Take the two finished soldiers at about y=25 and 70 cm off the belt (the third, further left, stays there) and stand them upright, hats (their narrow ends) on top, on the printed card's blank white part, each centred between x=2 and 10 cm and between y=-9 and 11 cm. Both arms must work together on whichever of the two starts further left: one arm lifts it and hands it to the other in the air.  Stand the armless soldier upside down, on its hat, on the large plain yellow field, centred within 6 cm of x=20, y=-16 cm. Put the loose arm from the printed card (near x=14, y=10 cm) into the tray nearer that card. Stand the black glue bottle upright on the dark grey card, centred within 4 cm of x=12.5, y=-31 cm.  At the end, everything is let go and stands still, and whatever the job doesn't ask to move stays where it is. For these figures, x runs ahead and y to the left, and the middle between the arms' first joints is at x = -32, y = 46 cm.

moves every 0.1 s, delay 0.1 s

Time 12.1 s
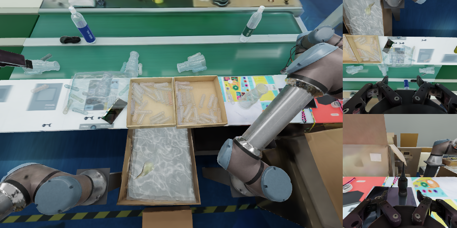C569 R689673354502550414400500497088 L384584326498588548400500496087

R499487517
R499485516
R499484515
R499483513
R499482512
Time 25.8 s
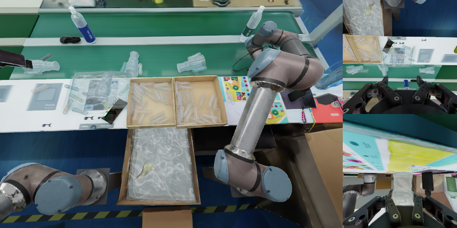C569 R651668365528512405596500529056 L384584326498588548400500496087

R500507500500500500531
R500504500500500500531
R500503500500500500526
R500503500499500500510
R500503500
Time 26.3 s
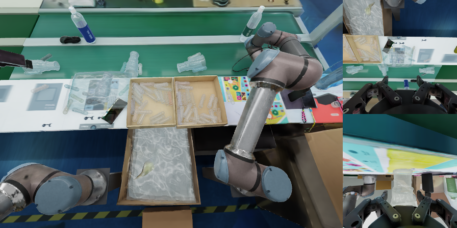C569 R651670366528513405596500529088 L384584326498588548400500496087

R500502500
hold
hold
hold
hold
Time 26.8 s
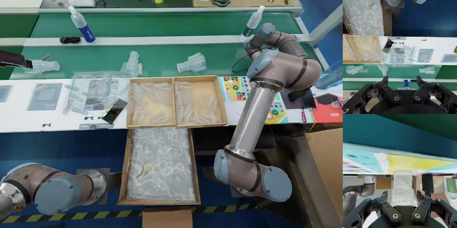C569 R651671366528512405596500529087 L384584326498588548400500496087

hold
R498499505
R497499510
R496499515501500500500
R494499518502500501500
R494499520507501502500
R493500521511501503500
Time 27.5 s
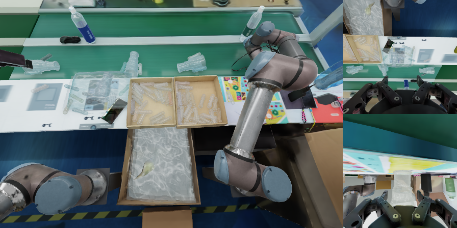C569 R650670369529512405596500529087 L384584326498588548400500496087

R493500521514502503500
R493500522517503503500
R494496522518503503500
R494495522518503504500
R495495517515502503500
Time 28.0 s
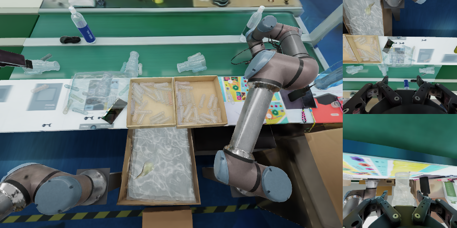C569 R648671375526526407596500527087 L384584326498588548400500496087

R494493516515502503500
R493491515515502503500
R493488515517502504500
R492486515518503504500
R492484513518503504460
